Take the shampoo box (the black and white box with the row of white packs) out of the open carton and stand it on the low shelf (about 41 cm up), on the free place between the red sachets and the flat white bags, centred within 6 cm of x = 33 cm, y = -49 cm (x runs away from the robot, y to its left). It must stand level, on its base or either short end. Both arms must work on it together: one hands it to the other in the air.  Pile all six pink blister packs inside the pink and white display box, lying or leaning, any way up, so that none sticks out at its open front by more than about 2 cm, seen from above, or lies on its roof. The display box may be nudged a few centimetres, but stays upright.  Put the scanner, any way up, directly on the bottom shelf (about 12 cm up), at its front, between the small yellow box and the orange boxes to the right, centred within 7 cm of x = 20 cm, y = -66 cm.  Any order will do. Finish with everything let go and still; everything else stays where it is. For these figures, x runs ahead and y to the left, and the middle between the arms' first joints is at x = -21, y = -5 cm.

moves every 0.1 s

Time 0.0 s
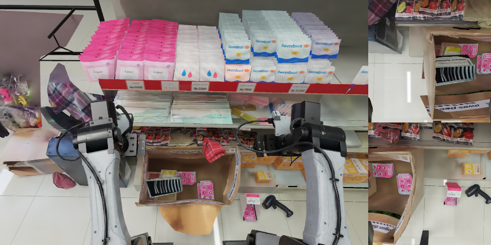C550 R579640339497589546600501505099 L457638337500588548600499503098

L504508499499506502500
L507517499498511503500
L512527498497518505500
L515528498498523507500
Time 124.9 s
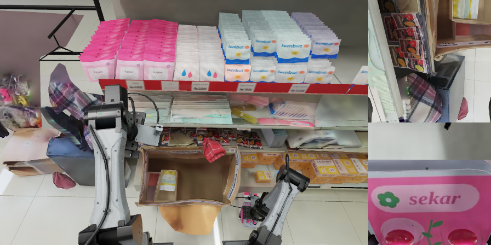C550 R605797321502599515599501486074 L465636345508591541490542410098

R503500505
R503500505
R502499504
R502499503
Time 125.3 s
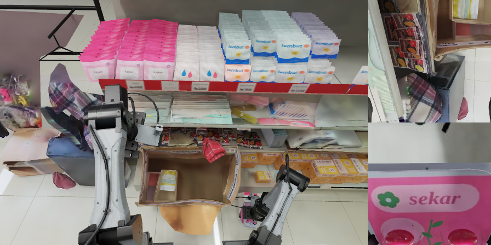C550 R605797321501599514599501485074 L465636345508591541490542410098

R502499503
R502499503
R502499503
R502499503
R502499503
R502499503
R502499503
R502499503
R502499503501500499526
R502499503501500499526
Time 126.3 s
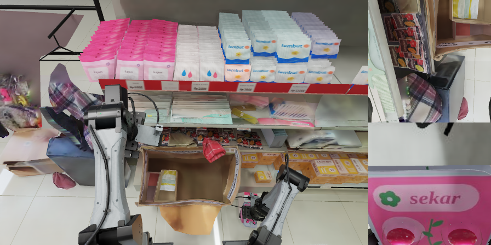C550 R605797322502599515599501485087 L465636345508591541490542410098

R502499503501500499522
hold
hold
hold
R500500492
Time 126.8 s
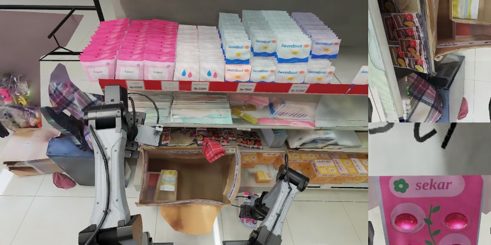C550 R605797322502599516599500485098 L465636345508591541490542410098

R498501485
R496501476
R494503469
R492505461
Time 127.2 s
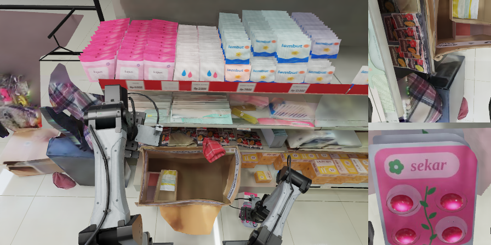C550 R606796318504599517599499484098 L465636345508591541490542410098

R489507455
R486512452503497501500
R486514456508497500500
R489511470508496499500
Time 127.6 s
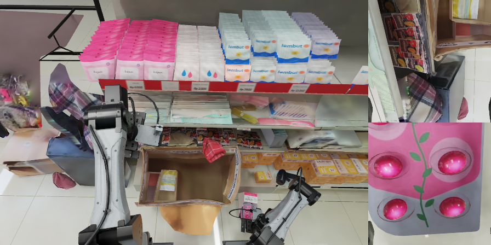C550 R603800303503598518598501480098 L465636345508591541490542410098

R492511482510494498500
R497512492511493497500
R495515493511494497500
R494514492509496498500
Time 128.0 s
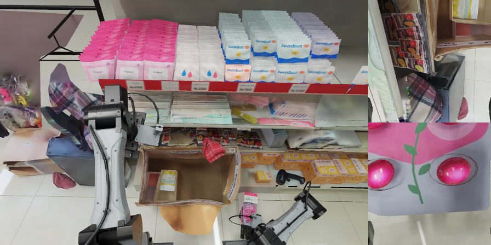C550 R603804299505596527598500481098 L465636345508591541490542410098

R492510494507495499500
R494508497506495499500
R494509498506496500500
R492510496505497501500
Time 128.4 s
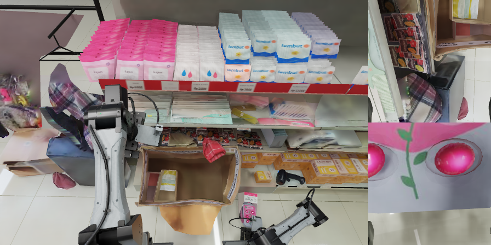C550 R604806299507594533599499483098 L465636345508591541490542410098

R489511494504497502500
R488510494504497502500
R488508496503497502500
R488505497502497502500
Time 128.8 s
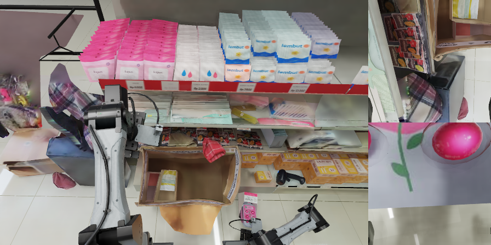C550 R604808298507593536599499483098 L465636345508591541490542410098

R488503497501497502500
R489503497
R488503497
R489503497
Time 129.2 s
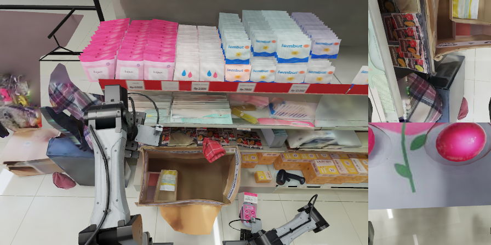C550 R604808298507593536599499485098 L465636345508591541490542410098

R488503496
R488503496
R488503496
R488503496
R488503496
R488503496
R490502497
R494501498
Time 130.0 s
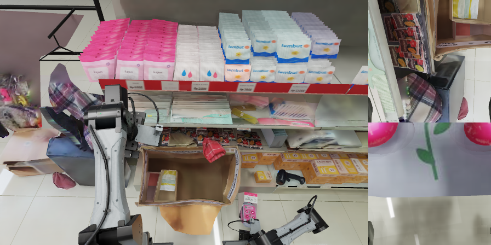C550 R602809297505593537599500486098 L465636345508591541490542410098

R498500500
hold
hold
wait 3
R499502502501500500460
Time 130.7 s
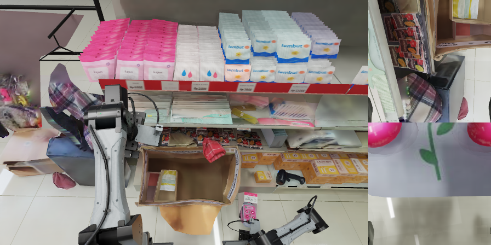C550 R601809298505593537599500486089 L465636345508591541490542410098

R500503505501500500460
R501504506501501500471
R501504507501501500492
R501504509
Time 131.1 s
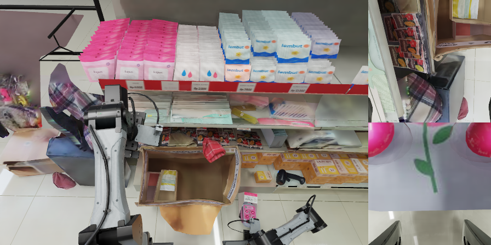C550 R602810299505592538599500486051 L465636345508591541490542410098

R500503508502501500500
R500503508
R500503508
R500503509
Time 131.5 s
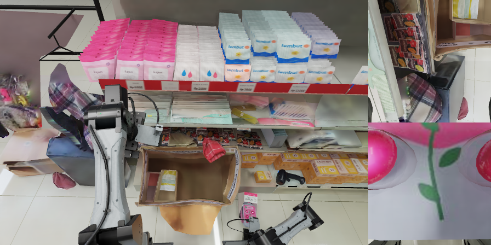C550 R602811301505592539599500487051 L465636345508591541490542410098

R502502510
R503502509501502500500
R502501508
R503501508
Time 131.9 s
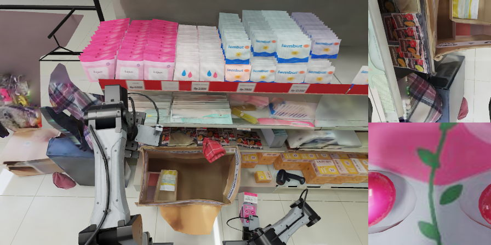C550 R602812304505591540599500487051 L465636345508591541490542410098

R502500509
R503500509
R505500510500502500500
R507500510
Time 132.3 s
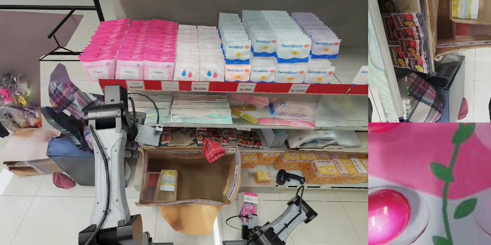C550 R601812306504591541599502487051 L465636345508591541490542410098

R508500510
R508499511
R508498512500502498500
R510498511500503498500
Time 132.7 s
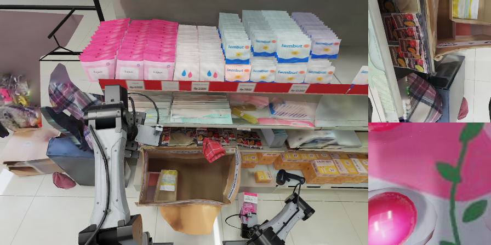C550 R600812308502591541599503487051 L465636345508591541490542410098

R512498513500503497500
R514498514500503497500
R514497514500502497500
R514497514501502497500
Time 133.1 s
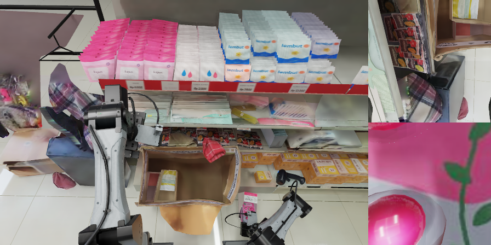C550 R600813310502591541599504487051 L465636345508591541490542410098

R514496515501502497500
R514496516501502496500
R514496517501502497500
R515496517501502496500
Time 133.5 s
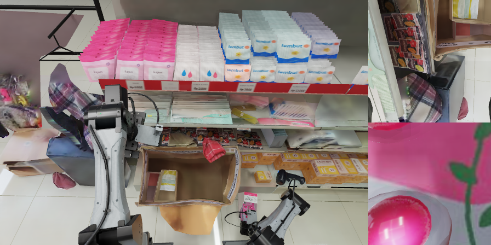C550 R601813312502591542599504487051 L465636345508591541490542410098

R516496517501502496500
R515496517501502496500
R515496518501502497500
R515495517501502497500
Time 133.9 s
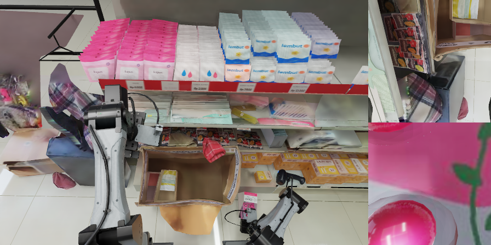C550 R601813314502591542599504487051 L465636345508591541490542410098

R515495518501502496500
R515495518501502496500
R515495518501502496500
R515495515501503497500
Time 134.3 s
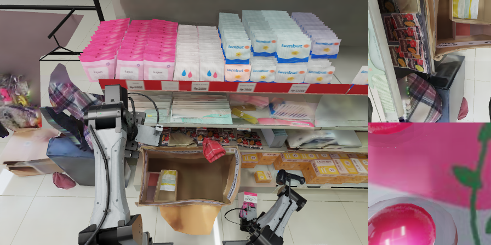C550 R602813316502591542599504487051 L465636345508591541490542410098

R515495513501503496500
R514495512501502496500
R513495511501502496500
R513495511501501496500
R513495511501501496500
R513495511501501496500
R513495511501501496500
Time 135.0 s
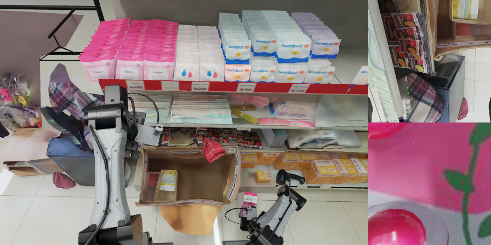C550 R602813317502591542599504486051 L465636345508591541490542410098

R513495511501501496500
R512495510501501496500
R509496507501501497500
R506497505
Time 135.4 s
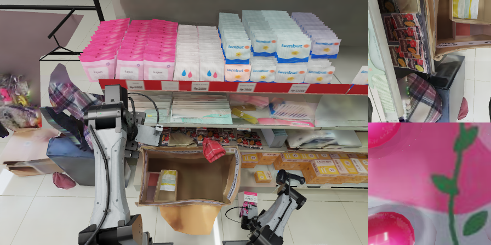C550 R604813318504591542599502486051 L465636345508591541490542410098

R506497505
R506497505
R506497505
R506497505
R505497505
R505497505
R504497505
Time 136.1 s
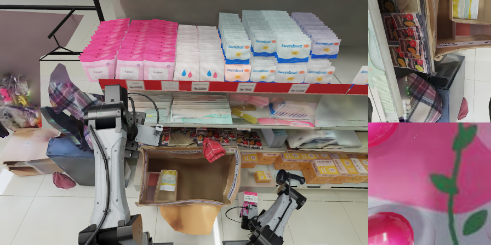C550 R604813318505591541599501486051 L465636345508591541490542410098

R504497505
R504497505
R504497505
R504497505
R504497505
R504497505
R502495498
R501492490
R501481485501500500500
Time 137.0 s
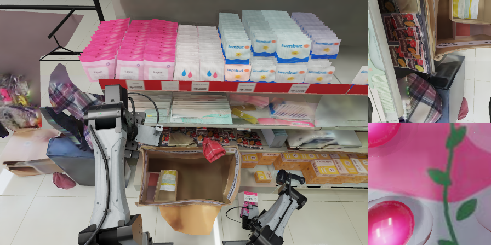C550 R605811318507590542599500484051 L465636345508591541490542410098

R498472481499499501500
R496458488496497503500
R495449498494495504500
R496444506493495505500
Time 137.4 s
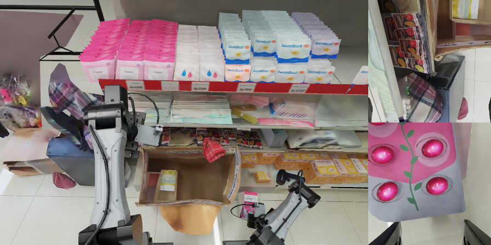C550 R610794319509590543599498484051 L465636345508591541490542410098

R496445509492495505500
R490449506490496506500
R485454500488498508500
R482461494487500509500
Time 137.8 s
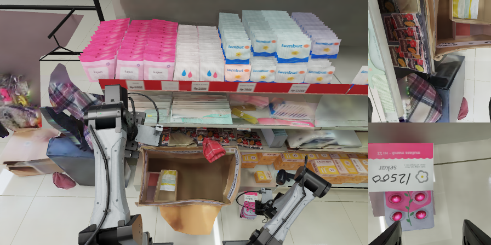C550 R615771330510589545599495489051 L465636345508591541490542410098

R483466491486501509500
R481479486486501509500
R480489482486501509500
R479504476487501509500
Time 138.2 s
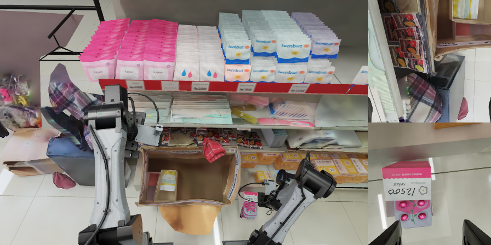C550 R615759334509590542599495489051 L465636345508591541490542410098

R480511475488501508500
R482513476490501507500
R485512479491500506500
R487511482492500505500
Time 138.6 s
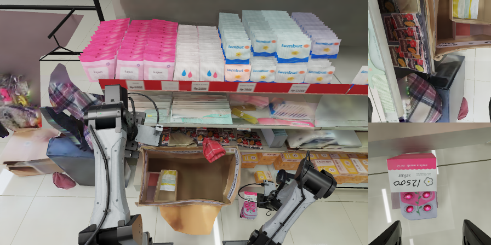C550 R613760332507592539599498488051 L465636345508591541490542410098

R488510484493500505500
R488510484493500504500
R489510485493500504500
R489510485493500504500
R489510485493499504500
R489509485494499504500
R489509485494499504500
R489509486494499504500
R489509486494499504500
R489509486494499504500
R489509486494499504500
R489509485494499504500
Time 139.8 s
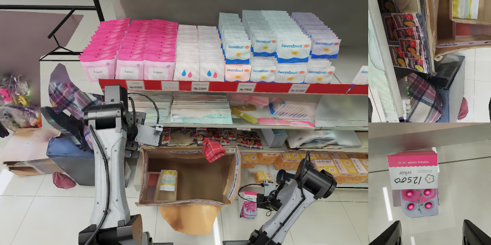C550 R612760331506593537599499488051 L465636345508591541490542410098

R490509487494499504500
R491508488495500503500
R493507490496500502500
R494507491496499502500
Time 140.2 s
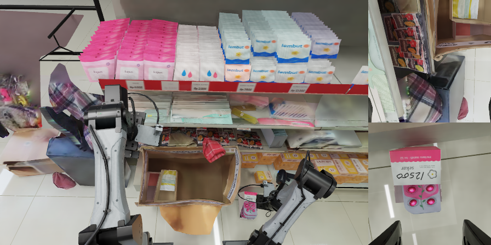C550 R612760330505593536599500488051 L465636345508591541490542410098

R494507491497499502500
R494507491497499502500
R494506492497499502500
R494506492497499502500
R494506492497499502500
R494506492497499502500
R494506492497499502500
R494506492497499502500
R495506493497500502500
R496505494
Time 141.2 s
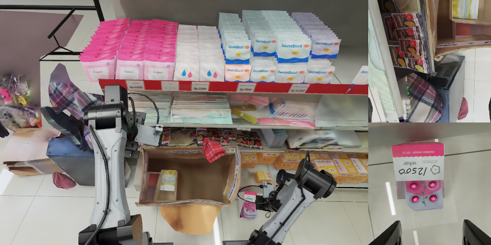C550 R611761328503594534599501489051 L465636345508591541490542410098

R498503496
R499501498
hold
hold
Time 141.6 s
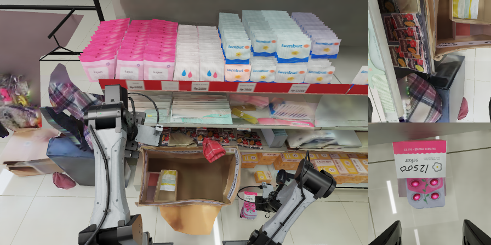C550 R610762328503594533599501489051 L465636345508591541490542410098

done
